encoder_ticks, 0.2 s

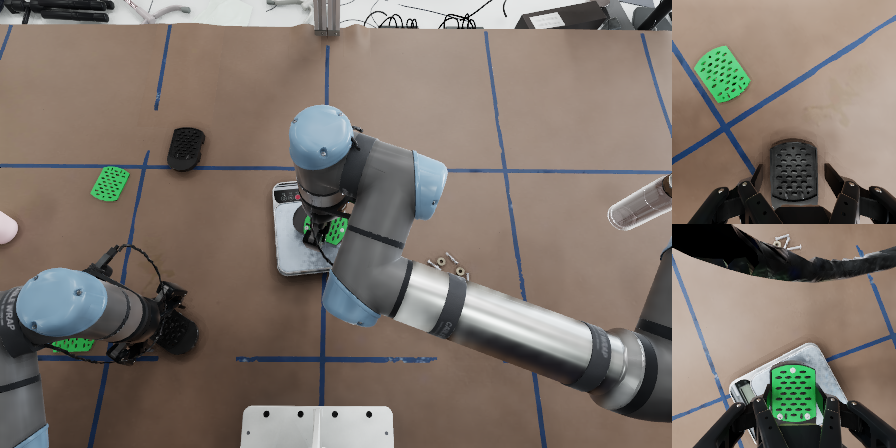R joints 29 -39 82 -93 110 179, 442 -10 74, -1 -1 -100, -94 34 1, 65. L joints -19 -96 -112 -107 -103 -134, 260 291 15, 0 0 -100, 84 -54 1, 88. Camera 192 -21 786, 33 -1 -94, 0 -100 1
2380,1601,2977,986,3295,4082,65,1837,957,769,833,882,518,88

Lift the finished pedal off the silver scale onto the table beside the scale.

2433,1530,3035,983,3326,4039,50,1838,957,769,832,882,517,88
